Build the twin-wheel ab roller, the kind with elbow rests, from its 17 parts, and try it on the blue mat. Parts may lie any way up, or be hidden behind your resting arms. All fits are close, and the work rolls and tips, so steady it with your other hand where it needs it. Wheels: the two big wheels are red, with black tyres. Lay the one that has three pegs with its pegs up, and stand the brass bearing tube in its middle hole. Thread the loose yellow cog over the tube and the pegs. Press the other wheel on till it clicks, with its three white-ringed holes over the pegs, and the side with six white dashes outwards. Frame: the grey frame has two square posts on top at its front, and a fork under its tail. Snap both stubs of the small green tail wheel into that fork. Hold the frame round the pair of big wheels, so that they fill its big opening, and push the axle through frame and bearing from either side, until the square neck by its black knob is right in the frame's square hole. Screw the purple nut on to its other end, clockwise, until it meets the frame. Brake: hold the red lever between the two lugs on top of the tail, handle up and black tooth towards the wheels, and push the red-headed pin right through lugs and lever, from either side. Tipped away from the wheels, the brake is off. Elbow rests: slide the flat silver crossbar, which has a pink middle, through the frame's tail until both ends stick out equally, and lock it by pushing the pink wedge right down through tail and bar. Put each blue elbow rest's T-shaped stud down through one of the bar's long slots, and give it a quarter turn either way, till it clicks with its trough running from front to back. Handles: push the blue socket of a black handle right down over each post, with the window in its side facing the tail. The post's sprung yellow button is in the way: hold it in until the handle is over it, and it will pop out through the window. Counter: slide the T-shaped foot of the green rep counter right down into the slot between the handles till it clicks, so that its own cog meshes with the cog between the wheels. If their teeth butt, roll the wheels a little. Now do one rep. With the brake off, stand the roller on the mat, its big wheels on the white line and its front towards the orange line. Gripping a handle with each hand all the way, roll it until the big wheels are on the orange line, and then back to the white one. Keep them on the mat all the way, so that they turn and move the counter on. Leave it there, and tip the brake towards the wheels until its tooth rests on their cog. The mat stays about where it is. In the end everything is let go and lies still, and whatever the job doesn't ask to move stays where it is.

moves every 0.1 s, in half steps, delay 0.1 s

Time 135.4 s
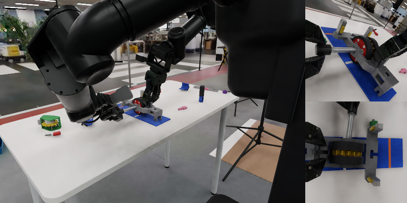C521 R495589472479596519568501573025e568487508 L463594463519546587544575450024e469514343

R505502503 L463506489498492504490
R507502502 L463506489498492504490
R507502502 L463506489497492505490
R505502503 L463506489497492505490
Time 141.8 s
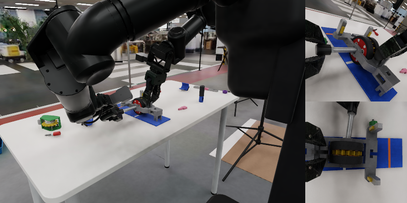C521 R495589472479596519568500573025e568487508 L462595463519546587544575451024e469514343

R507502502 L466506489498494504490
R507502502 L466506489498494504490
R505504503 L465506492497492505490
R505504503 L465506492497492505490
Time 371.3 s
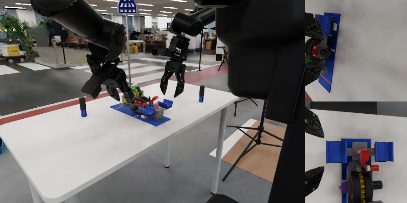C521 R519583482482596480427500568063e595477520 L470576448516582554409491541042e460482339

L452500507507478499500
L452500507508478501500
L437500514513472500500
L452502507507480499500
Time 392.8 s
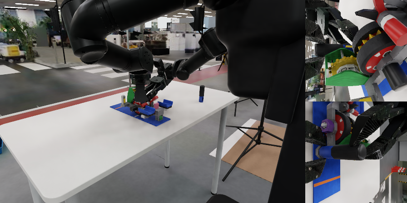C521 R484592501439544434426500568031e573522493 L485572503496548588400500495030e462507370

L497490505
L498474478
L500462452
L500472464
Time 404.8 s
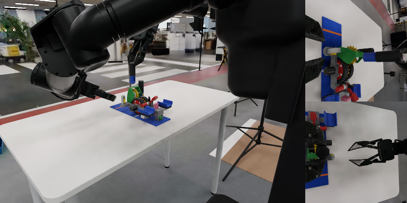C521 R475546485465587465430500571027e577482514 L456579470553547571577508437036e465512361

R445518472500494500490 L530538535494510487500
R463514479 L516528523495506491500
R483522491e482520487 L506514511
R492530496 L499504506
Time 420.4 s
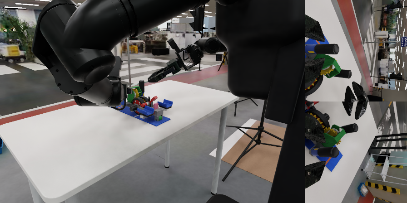C521 R493568503414551498497499600040e632514508 L465571474498526597600500502037e471512336

R498508497
hold
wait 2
R487512500 L498506514
R476518499500502500500 L496510527500502500500
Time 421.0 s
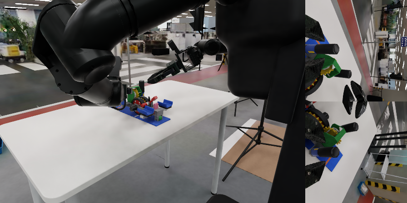C521 R492569503414550498498499600040e631515507 L465571474498526597600500502037e471513336

R473516496 L495508529
R478510497 L494502525
R482508499 L496500521
R484508500 L497500518
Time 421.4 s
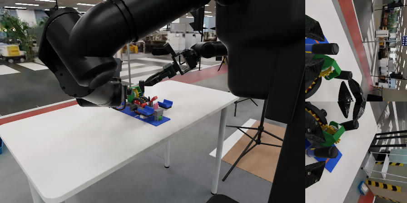C521 R487573503414550499499499600040e627519506 L465574479499526597600500501037e471515340

R490504500 L496498511
R490504500 L497498512
R487504500 L497498515
R486506498 L498498517
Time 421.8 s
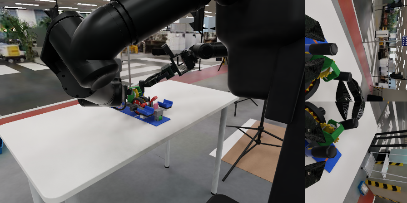C521 R485574503414550499499499600040e625520506 L465574481499526597600500501037e471517342

R489506499 L496498514
R493504501500500500460 L496498508500500500462
R497500500498500501460 L497496505500500500462
R498498501500500500469 L497494502500500500472
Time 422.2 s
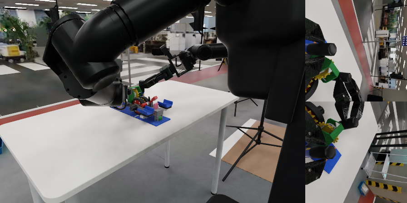C521 R484575503414550499499500600029e623521505 L465575483499526596600500501028e471518344

R500498500500500500475 L500494503500502500474
R500498500500500500475 L500494503501502502474
R500498500500500500475 L498494501501500502474
L498496501
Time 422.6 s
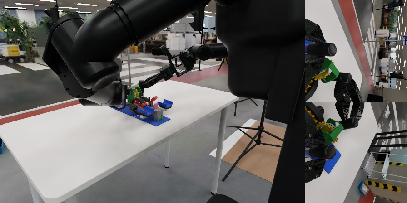C521 R484575503414550499499500600027e623521505 L465575483499526596600500501027e471518344

hold
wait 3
R500500497500498500490 L502498496500498500490
R501500494499496498490 L505498493499494498490
R488500507 L492500506
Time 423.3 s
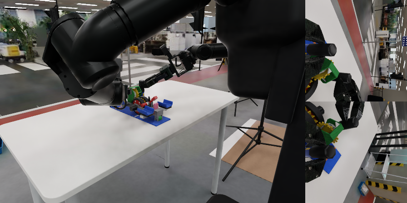C521 R484575502414551498498500600027e622521505 L465574483498527596600500502027e471518344

R476502522 L479500519
R462500533 L465498533
R457500536 L460500537
R454500542500500500490 L454500542
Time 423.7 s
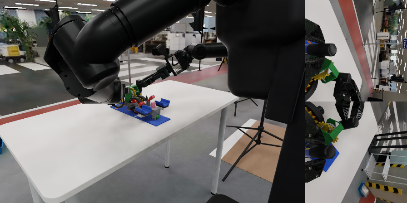C521 R479575507414551497497500600027e618521506 L460575487497527596600500503027e471518347

R452502543 L452500543
R449500545499500498490 L449500545499500498490
R446500545 L448500547
R446500545 L448498547
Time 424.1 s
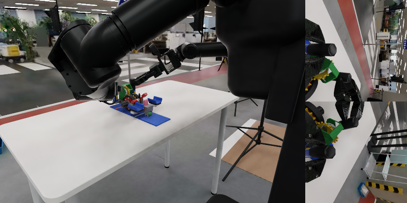C521 R470575515414552496496501600027e608521506 L451575495498527596600499503027e470520356

R454500539 L453500540
R462502530 L462500533499498498490
R469502525 L470500526
R475502520 L476500522
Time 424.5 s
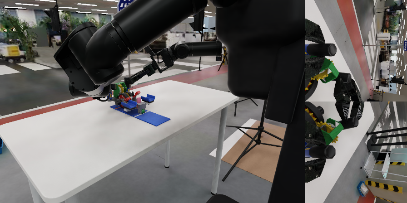C521 R461575523414552496497501600027e598520506 L443575502497528596600499503027e470521365

R480502516499498498490 L481500518
R484502512 L486500514
R486502511e481504492 L486500511
R486500508e484506490 L487500510
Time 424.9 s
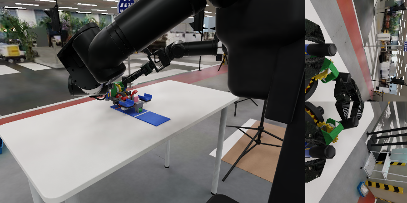C521 R458575526415552495495502600027e593519505 L439575506497528596600498504027e471521370

R487502510 L487500510
R489502509 L489500512
R492502506 L492500509
R494502502 L495500504
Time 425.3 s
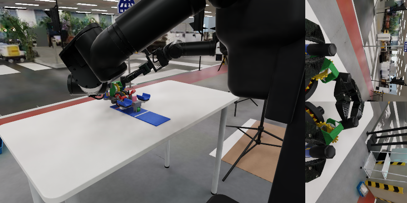C521 R456575528415552495496502600027e590520504 L437575508497528596600498504027e471521373

hold
hold
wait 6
R514502489 L513500490
R525502477 L524498478
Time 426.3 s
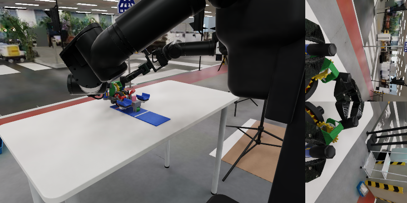C521 R455575528415552496496502600027e590520504 L437575508497528596600498504027e471521372

R538502467 L538500467
R543502464 L543500464
R547502460 L549500459
R549502459 L550500457
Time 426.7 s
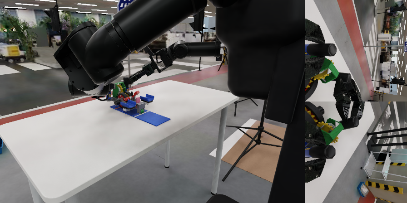C521 R462575522415552496496501600027e598521505 L443575501496528596600498504027e470521364

R552502456 L554500455
R555502454 L555500454
R555502456 L555500454
R548502461 L550500460
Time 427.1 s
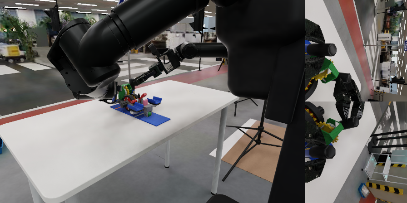C521 R471575513415552496496502600027e609523505 L453575492496528596600499504027e470519354

R539502469e541508490 L541500468
R531502475e535508490 L533500474
R527500479501500502490 L527500479501500502490e510504474
R523500484 L525498483e511506478
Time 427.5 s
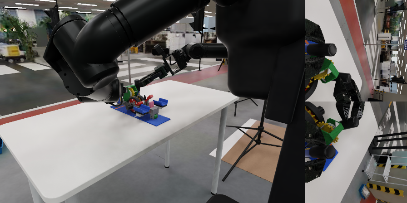C521 R478575507415552496496501600027e617524504 L460575486496528596600499504027e470518347

R520500487 L519498485
R515500490 L517500486
R514500492501500502490 L517498489501500502490
R514500492 L515498490
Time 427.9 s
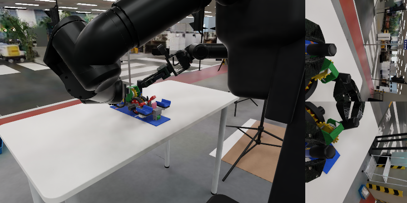C521 R481575504414551496495501600027e620524503 L463574484496528596600499504027e472518344

R515500490 L517500489
R512500493 L515500490
R508500497 L511500494
L506498498
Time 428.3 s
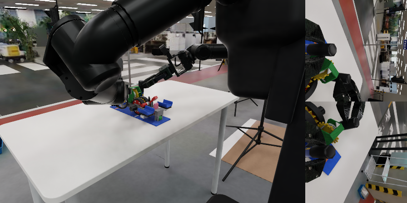C521 R483575502414551496495500600027e622524503 L464574482496527596600500505027e472518342

L504498499
L504500499
L504500499
hold
hold
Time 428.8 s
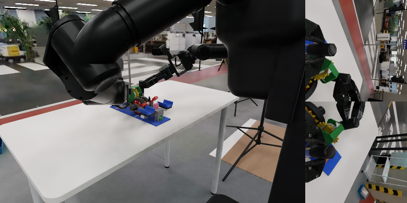C521 R483575502414551496495500600027e623524503 L465574482496527596600500505027e472518342

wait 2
R500500500500500500514 L502500499503500500514
R500500500500500500511 L500500500503500500511
R500502500500500500509 L500502500500500500509
L496506498
R518492501 L498494471498500504500
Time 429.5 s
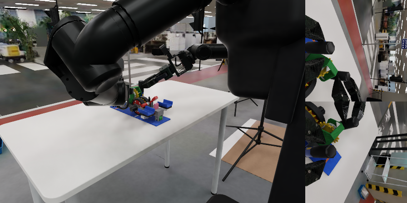C521 R483575502414551496495500600036e623523503 L466574482496526596600500504036e472518341

R535480503 L500486442496502508500
R537478504 L503490436496502508500
R545474508498504501500 L514494450493506513500
R556466509497506502500 L522496457489510522500
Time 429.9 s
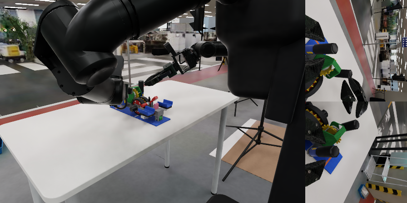C521 R489571502414551496496501600036e629520504 L466571473496528596600506502036e471512335

R556470512498506501500 L518492465489508522500
R552466517 L522492470491508520489
R553462522 L530492471492510522489
R551460529 L530494474491508520491
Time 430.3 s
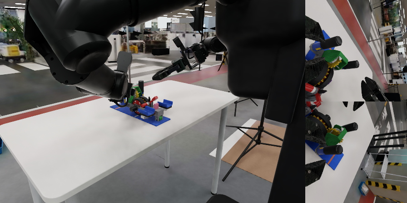C521 R500564505413550497499503600036e639512505 L471570466498534594598521495031e471506329

R549460530503498498500 L531494475491508520500
R549458533505494496500 L535492477490510523500
R546458535506494498500 L534494478489510522500
R526478523 L542492479489510524500
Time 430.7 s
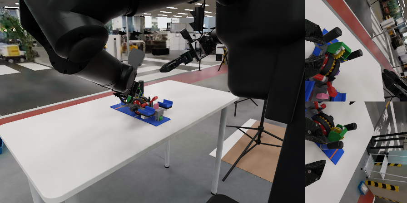C521 R509555510414550496496501600036e647500507 L477569461498541591593535486025e471501326

R511496507 L550492476488512530500
L561492477487514531500
L559492478487514531500
L562490481487514531500
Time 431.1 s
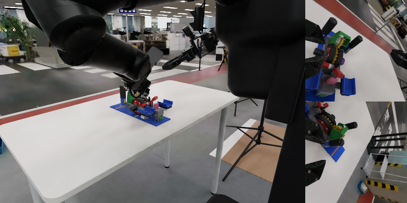C521 R512554512414551496496500600036e649495507 L487568456496549587581553475025e471499324

L564494485487514531500
L545494492492510516500
L540500499494510512500
L533508499492508519500
